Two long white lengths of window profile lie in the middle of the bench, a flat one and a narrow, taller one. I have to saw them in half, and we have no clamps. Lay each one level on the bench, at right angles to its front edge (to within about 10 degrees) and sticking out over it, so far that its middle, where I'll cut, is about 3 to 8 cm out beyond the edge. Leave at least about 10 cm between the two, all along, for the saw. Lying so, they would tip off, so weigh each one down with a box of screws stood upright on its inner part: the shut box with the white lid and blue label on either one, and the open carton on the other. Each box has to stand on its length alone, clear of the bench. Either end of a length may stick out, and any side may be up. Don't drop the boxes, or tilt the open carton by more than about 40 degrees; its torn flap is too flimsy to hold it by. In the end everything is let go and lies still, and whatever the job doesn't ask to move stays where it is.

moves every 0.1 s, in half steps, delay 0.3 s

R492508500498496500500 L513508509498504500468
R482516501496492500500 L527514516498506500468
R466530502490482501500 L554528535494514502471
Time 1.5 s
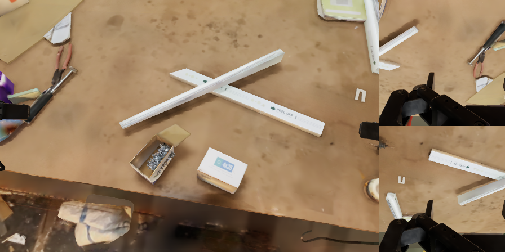C565 R591615302503587549400498509088e563572153 L407617314501589546400496509087e410572165

R450542503488474501500 L579540551492520502481
R434556504482464499500 L609556573488528503490
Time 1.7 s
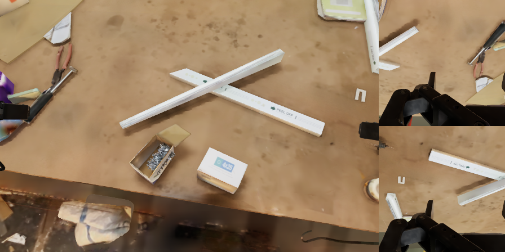C565 R591616302503587549400498509088e563572153 L407618314501589546400496509080e410572165

R422566505478458499500 L626570588486534503500
R412576505474452500500 L638576598484538505500
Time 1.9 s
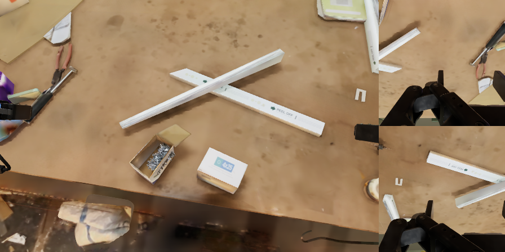C565 R589618302501588547400498506088e565571154 L410620315501589545401495512061e409570167

R406582506472448498500 L643578605482542507500
R402586506472446496500 L645576611481542509500
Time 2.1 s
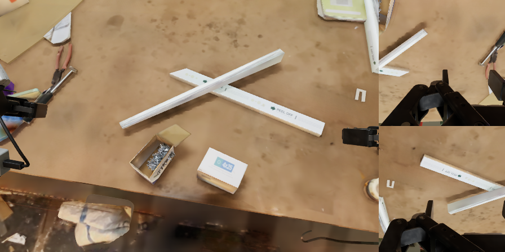C565 R584622302498590544400499498088e568570155 L417624319503590543402495519056e407566172

R400590506470444494500 L647576615483540509500
R398590508471444492500 L649578617483540509500
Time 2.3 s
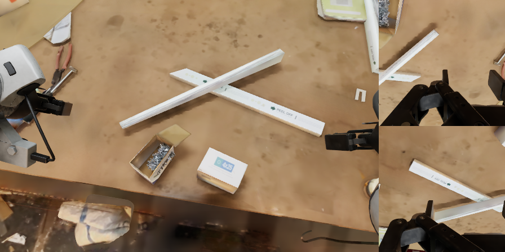C565 R578628303495592538401500486088e572567158 L427630324506592540404494528056e405559181

R397590512473442490500 L649580617485538509500
R397588518475444488500 L652580619487538509500
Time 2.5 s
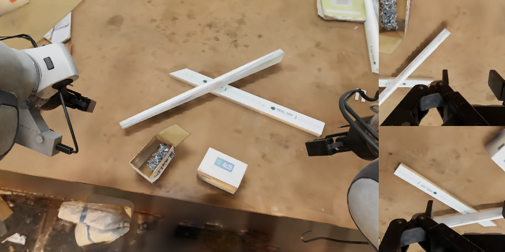C565 R570635303492595530404500473088e575563163 L437635330507593535408493538056e406552194

R397588522477444485500 L652580619487538511500
R397590526477444483500 L653582617489538511500
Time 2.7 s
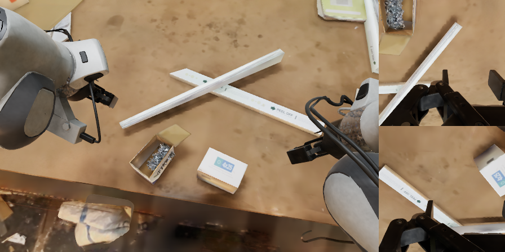C565 R563642302490597522408500460088e579559170 L447641337508595531412492547056e409548207

R396592528477444481500 L654582619489536511500
R396594528479446481500 L652584619491536511500
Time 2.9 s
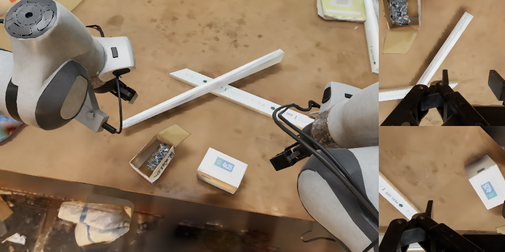C565 R556650302491599514415500447088e580554178 L457647343508596527417491555056e413546221

R398594530481448481500 L648584619491536513500
R408590530485452481500 L646586617493536512500
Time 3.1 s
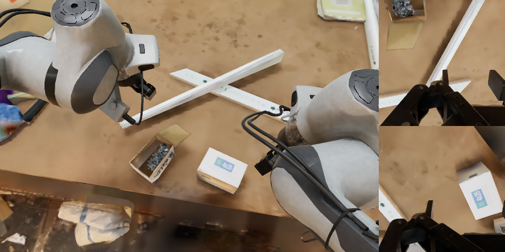C565 R548657302494600508423500436088e579550188 L468653350507597523422491562056e419546234

R418584529487454481500 L645586615491536515500
R434572528491462483500 L641584612493536514500
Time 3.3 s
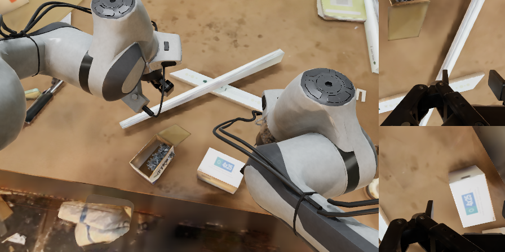C565 R541664302498600502432500427088e576547199 L478659357507598521428491569056e425549246

R446562527493468486500 L639584610493534514500
R461546524495476490500 L622576599495530512500
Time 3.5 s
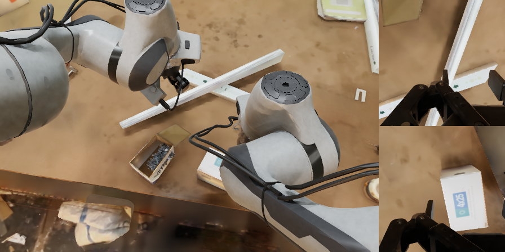C565 R534671303503600498441500419088e571546209 L488665364506598519435490575056e431554257

R473534522498484494500 L606570588495526512500
R483518519500488496500 L579556571497520510500
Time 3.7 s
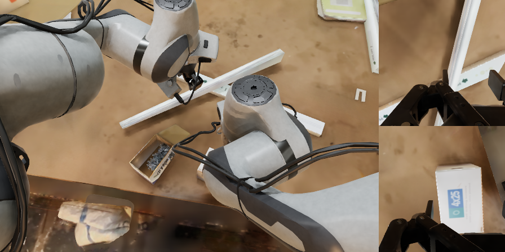C565 R529677303507600495449500414088e567545217 L498671370505599516442489580056e437560266

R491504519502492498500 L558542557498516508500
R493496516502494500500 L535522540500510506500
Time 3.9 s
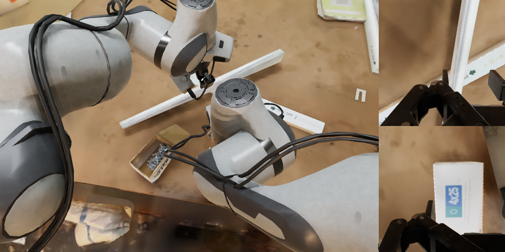C565 R526681304510599494453499412088e564546222 L507677375503599515448489584056e443568274

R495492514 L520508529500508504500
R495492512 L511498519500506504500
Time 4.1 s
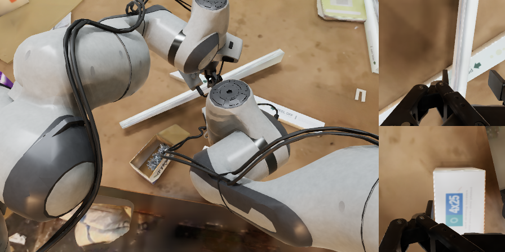C565 R525683305511599493455499411088e563546225 L512682379502599514452489587056e447575279

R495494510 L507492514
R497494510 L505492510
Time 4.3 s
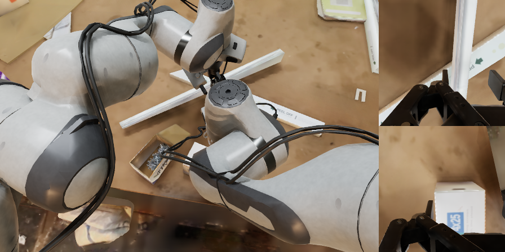C565 R525683305511599493455499411088e563546226 L515684382501599514453489588056e448578281

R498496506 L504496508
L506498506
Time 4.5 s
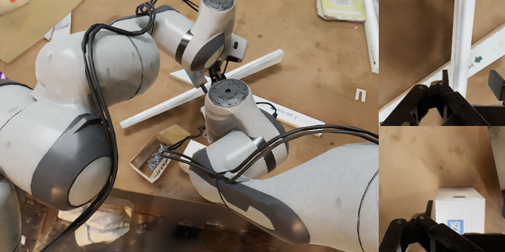C565 R525683305511599494456499410088e563546226 L515685382501599514453488588056e449579282

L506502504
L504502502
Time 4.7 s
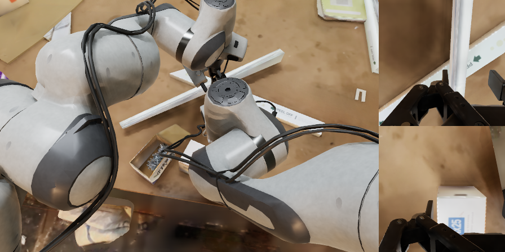C565 R525682306511599494456500410088e563546226 L515684383501599514454488588056e449580282

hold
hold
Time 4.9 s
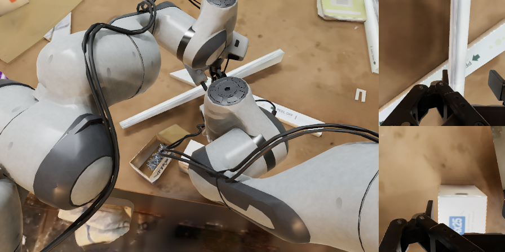C565 R525682307511599495457500410088e563546226 L515684383500599514455488588056e449580282

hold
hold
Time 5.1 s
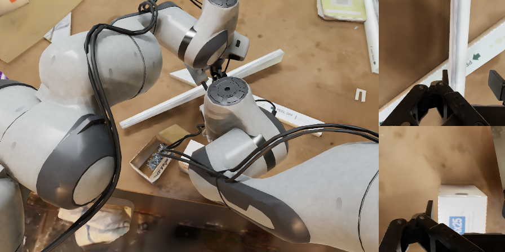C565 R525682307511599495457500410088e563546226 L516684384500599514455488589056e450581283

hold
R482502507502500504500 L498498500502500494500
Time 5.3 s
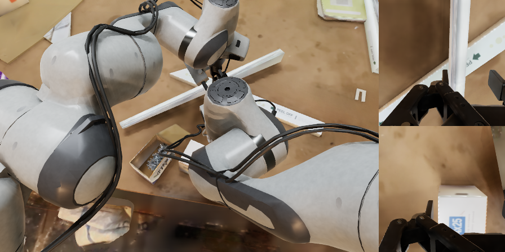C565 R525682307511599495457500410088e563546226 L516684384500599514456488589056e450581283

R467502516504498508500 L498496500505500488500
R440502528507498516500 L498496500507500482500
R418504535509498521500 L498496496509500479500
R422504533507500522500 L493496488505500484500
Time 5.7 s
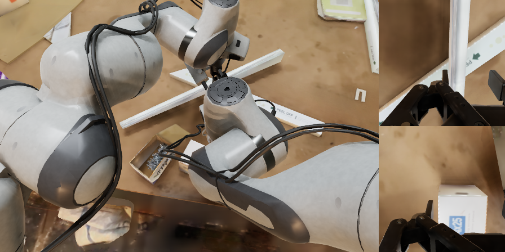C565 R524682307510599495457500410088e562547226 L516684384500599514456487589056e450581283

R433504526505500518500 L493494482503500488500
R459504517501500512500 L495492480502500492500
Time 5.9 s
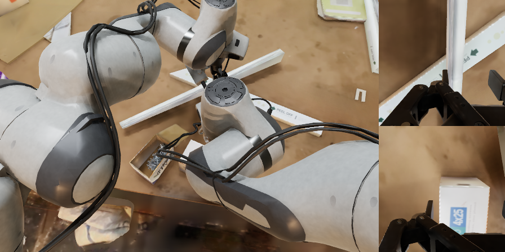C565 R520682309507600498458501409088e562547227 L517684386503599516456487589056e449581283

R477502509500500508500 L495490480500500492500
R486502505 L495492482500498492500
